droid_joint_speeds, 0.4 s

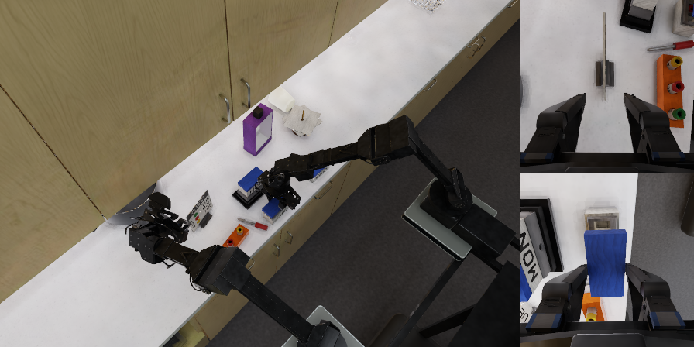R joints 39 44 -10 -1 56 127, 394 19 86, -1 -1 -100, -100 -2 1, 43. L joints 14 53 -27 -47 75 107, 549 287 129, 10 -70 -71, -97 -23 9, 45. Camera 29 487 1264, 35 -37 -86, -71 -70 1

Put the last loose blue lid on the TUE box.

[-0.03, 0.09, 0.00, -0.02, -0.07, -0.04, 0.50, 0.00, 0.00, 0.00, 0.00, 0.00, 0.00, 0.30]
